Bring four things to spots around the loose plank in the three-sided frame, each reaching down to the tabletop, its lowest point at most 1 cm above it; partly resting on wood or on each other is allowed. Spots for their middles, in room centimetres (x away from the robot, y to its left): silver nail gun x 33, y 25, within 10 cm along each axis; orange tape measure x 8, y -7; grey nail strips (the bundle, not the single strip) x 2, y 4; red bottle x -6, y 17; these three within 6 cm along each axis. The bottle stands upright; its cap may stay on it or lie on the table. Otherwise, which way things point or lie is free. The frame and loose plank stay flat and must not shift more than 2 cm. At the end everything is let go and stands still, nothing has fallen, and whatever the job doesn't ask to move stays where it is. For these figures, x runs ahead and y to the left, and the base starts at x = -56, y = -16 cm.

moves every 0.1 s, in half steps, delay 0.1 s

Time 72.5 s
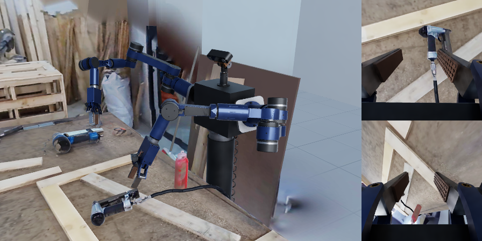C520 R368665674500592460553534578049 L450668524455588488469497595063 E500541

R389570661516568477500
R365594748523602467500
R412564678517568480500
R437552684516564484500
R431560763522594479500
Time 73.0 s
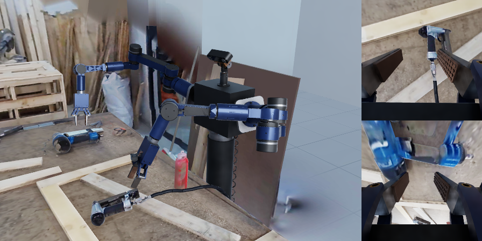C520 R344683725498597477597508525049 L450669525455588488469497595063 E500541

R442552808527602480500
R474528779523590485500
R495508743521578491500
R508496698519562494500
R511492643515544496500
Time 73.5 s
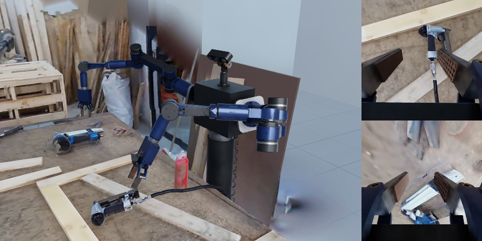C520 R339688786499600496591500458049 L450669525455588488469497595063 E500541

R509494583508526499500
R505498531503510500500
R503500507
hold
hold
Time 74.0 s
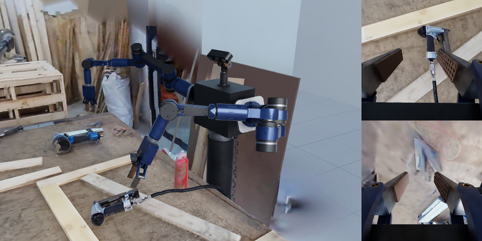C520 R340687797499600500585501447049 L449669525455588488470497595063 E500541

hold
R495522497500498500500
R493572490500492500500
R498612489501488498500
R507598497501490498500
R508546503
R506512502
